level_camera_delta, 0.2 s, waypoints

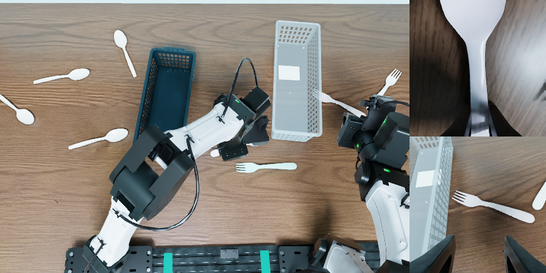R 359 774 315, 7 60 79, 98 10 -16, 39. L 63 896 276, 1 100 0, 26 0 -97, 14. Camera 909, 0 95 33, 100 0 0

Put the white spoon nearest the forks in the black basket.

R539492540482513511499 L495481498498494502492
